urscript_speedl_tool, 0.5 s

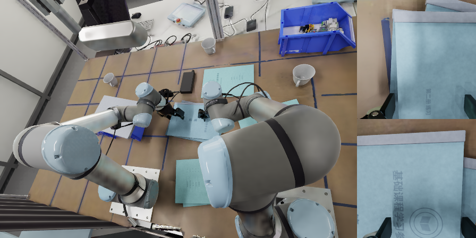R -127 899 424, -15 99 4, 96 15 -22, 88. L -334 899 475, 16 99 -3, 96 -16 -23, 87. Camera 927, -30 84 44, 94 34 0

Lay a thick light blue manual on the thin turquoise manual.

speedl(in_tool([0.000, -0.007, 0.002, 0.00, 0.00, 0.00]), a=5) # right
rq_move(0) # right
speedl(in_tool([0.000, 0.007, 0.002, 0.00, 0.00, 0.00]), a=5) # left
rq_move(1) # left
